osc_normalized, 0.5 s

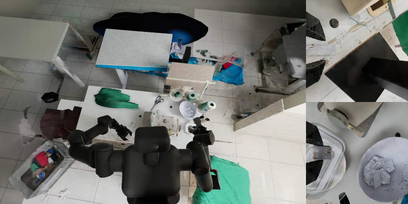R 250 -360 94, 35 14 -93, 35 -94 -1, 29. L 186 212 42, -35 -36 -87, -72 69 0, 41. Camera 16 -14 1451, 34 0 -94, -2 -100 -1

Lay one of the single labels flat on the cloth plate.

[0.003, -0.007, -0.001, -0.001, -0.009, -0.002, 0.09, 0.000, 0.000, 0.000, 0.000, 0.000, 0.000, 0.16]
